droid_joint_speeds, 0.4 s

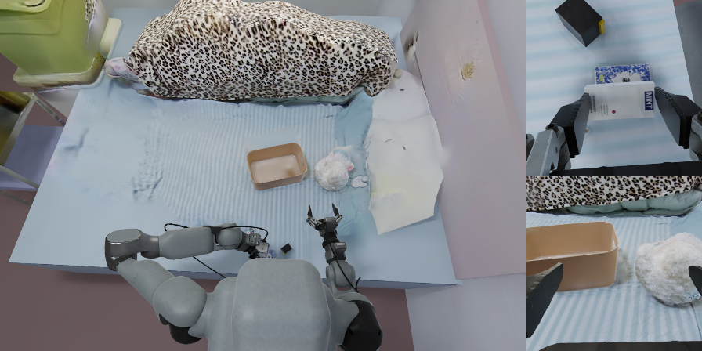R joints -101 77 34 127 12 -11 -3, 423 -206 232, 96 13 -26, 13 -99 -1, 100. L joints 12 -38 65 -119 -27 40 25, 235 22 64, -5 -44 -90, -100 6 3, 54. Camera 39 33 1354, 41 1 -91, 5 -100 1

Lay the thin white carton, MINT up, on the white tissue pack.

[0.00, 0.00, 0.00, 0.00, 0.00, 0.00, 0.00, 0.00, -1.29, -1.29, 1.24, -0.01, -2.25, -0.01, -1.56, 0.57]
